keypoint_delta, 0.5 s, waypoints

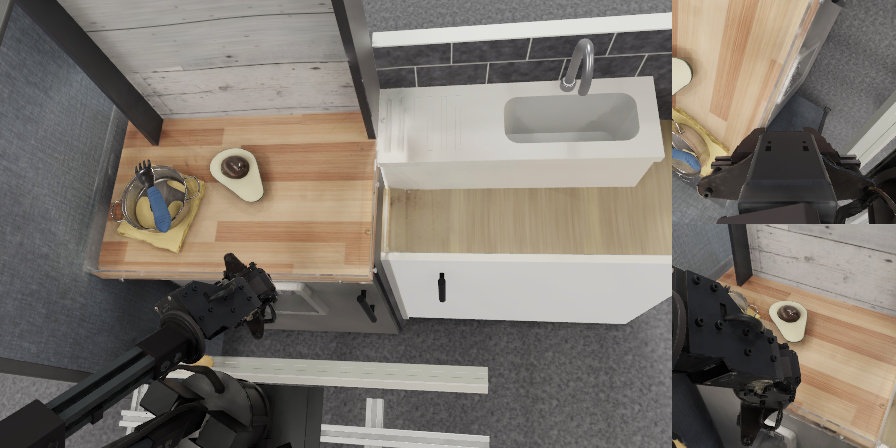R -233 640 160, -29 92 25, 31 34 -89, 33. Camera 700, -17 92 35, 98 18 0

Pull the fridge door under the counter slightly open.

R517506490540508512435475516
